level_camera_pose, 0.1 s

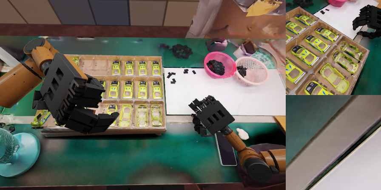R 320 750 240, -1 93 36, 5 36 -93, 39, tips -97 -78 145, -97 -115 149, -73 -133 148, -37 -90 43, -19 -109 34. L -126 419 122, 49 87 2, 85 -47 -24, 67, tips -95 70 152, -115 139 154, -91 159 152, -37 90 43, -19 109 34. Camera 776, 2 91 41, 100 -3 0
R580687310499593536505536407039t500500500i500500500m500500500r500500500l500500500 L469605280549587502585453476067t500500500i500500500m500500500r500500500l500500500

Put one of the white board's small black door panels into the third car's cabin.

R580687310499593536505536407038t500499499m499499500 L469605280549587502585453476066t501500500i499501500
